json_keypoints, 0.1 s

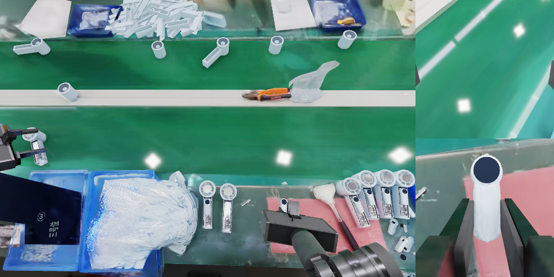R 401 -267 117, 41 -4 -91, -10 -100 1, 15. L 581 537 141, 48 -60 -64, -78 -62 0, 80. Camera 343 -87 794, 38 7 -92, 6 -100 -6
{"right": {"points": [352.3, -261.5, 226.6, 402.7, -249.2, 116.9, 399.3, -284.5, 117.1]}, "left": {"points": [522.9, 608.9, 218.0, 541.6, 505.9, 141.0, 619.6, 568.0, 141.5]}}

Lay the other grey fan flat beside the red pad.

{"right": {"points": [353.2, -218.5, 225.0, 403.9, -205.4, 115.9, 402.2, -236.2, 115.8]}, "left": {"points": [530.0, 665.0, 216.3, 555.7, 563.0, 140.0, 629.3, 630.4, 139.9]}}
